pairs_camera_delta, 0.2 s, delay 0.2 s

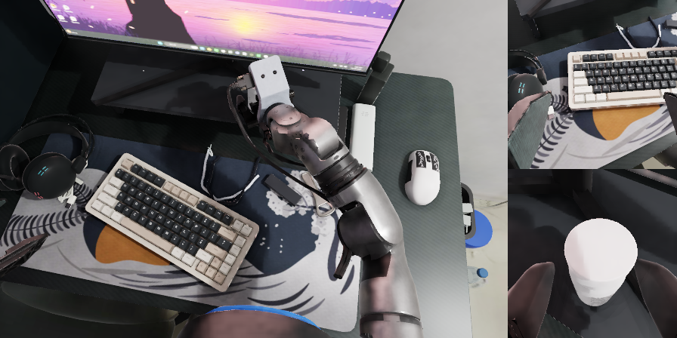R 4 -142 628, -33 -54 78, 92 -35 15, 59. L -320 71 451, 48 -41 77, 82 51 -24, 82. Camera 670, 0 -37 -93

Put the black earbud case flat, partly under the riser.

R: position x=-3 y=-4 z=-6 rotation rx=+1.1 ry=+0.0 rz=-0.4 grip=+1
